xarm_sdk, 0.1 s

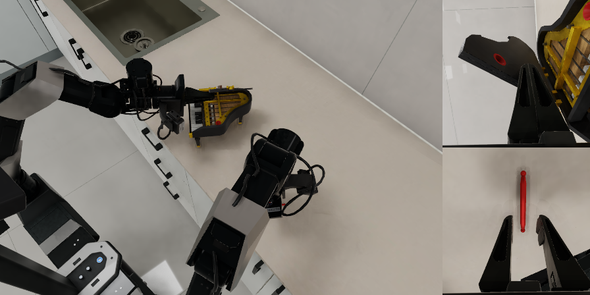R 384 -300 39, 16 -11 -98, -73 -68 -5, 22. L 478 -27 148, 72 -68 -14, -10 9 -99, 0. Camera 96 -385 750, 40 33 -85, 63 -77 -1
right.set_servo_cartesian([384.2, -300.1, 39.3, -177.2, -11.0, -47.7])
right.set_gripper_position(174)
left.set_servo_cartesian([477.9, -26.9, 148.1, -98.0, -0.2, -133.5])
left.set_gripper_position(0)

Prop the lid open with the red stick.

right.set_servo_cartesian([385.5, -301.1, 26.4, -178.4, -10.0, -47.0])
right.set_gripper_position(182)
left.set_servo_cartesian([478.0, -26.7, 148.1, -97.9, -0.2, -133.4])
